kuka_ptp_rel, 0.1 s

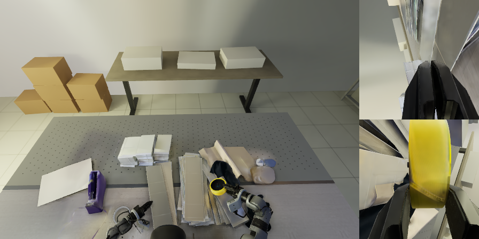R joints -23 -64 -14 36 -1 -72 66, 302 -265 141, 61 61 -51, 37 35 86, 28. L joints 6 51 1 -11 56 -41 0, 272 125 48, 66 -71 -23, -7 25 -97, 2. Camera -47 -27 1015, 70 -1 -72, -3 -100 -1

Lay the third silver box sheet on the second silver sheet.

R: GRIP(12.3)
L: PTP_REL {A1 -0.04, A2 0.18, A3 0.24, A4 -0.42, A5 -0.80, A6 0.17, A7 -0.64}
L: GRIP(0.0)
